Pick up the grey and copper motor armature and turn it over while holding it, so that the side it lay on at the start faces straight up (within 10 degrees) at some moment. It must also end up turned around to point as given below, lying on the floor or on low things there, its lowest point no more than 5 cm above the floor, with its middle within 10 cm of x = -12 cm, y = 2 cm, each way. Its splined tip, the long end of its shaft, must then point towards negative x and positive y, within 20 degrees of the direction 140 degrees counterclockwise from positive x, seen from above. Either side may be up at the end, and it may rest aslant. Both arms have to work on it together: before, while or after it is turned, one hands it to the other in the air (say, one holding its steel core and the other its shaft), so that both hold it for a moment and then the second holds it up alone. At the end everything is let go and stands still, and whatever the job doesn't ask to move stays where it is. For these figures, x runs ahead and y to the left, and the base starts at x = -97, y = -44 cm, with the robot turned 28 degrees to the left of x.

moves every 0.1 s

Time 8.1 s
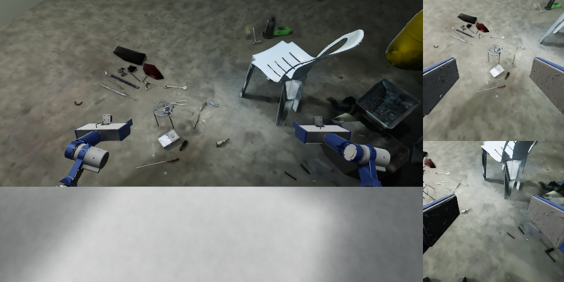C563 R601682364501568573600499499086e602631235 L405681366499568574600500501087e401631237 E500561

B505500499
R496502498 L498501500 B510500501
R496502498 L498501500 B515500502
R497502498 B518500503
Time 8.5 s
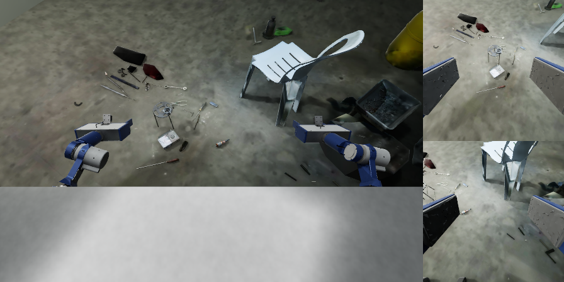C563 R601681364501568573600499499086e602631234 L405681366499568574600500501087e401631237 E500561

R498501499 B519499503
B519499503
B518499503
B518499504
